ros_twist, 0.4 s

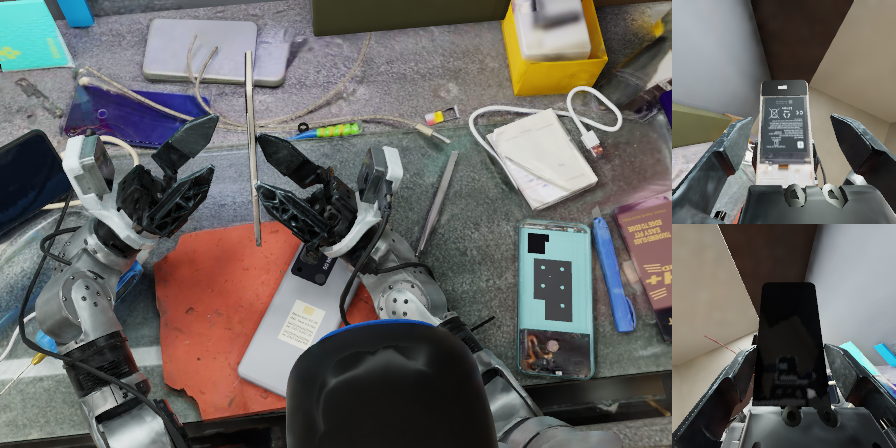R 335 67 166, 37 64 67, 88 -2 -47, 72. L 341 116 194, 31 -75 59, -89 -1 45, 82. Camera -68 46 882, 42 -5 -90, -11 -99 0

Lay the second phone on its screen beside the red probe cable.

right_twist: {linear: {x: 0.001, y: 0.001, z: 0.000}, angular: {x: 0.00, y: -0.01, z: 0.00}}
right_gripper: {position: 0.031}
left_twist: {linear: {x: 0.010, y: -0.048, z: -0.024}, angular: {x: -0.03, y: 0.05, z: -0.05}}
left_gripper: {position: 0.082}
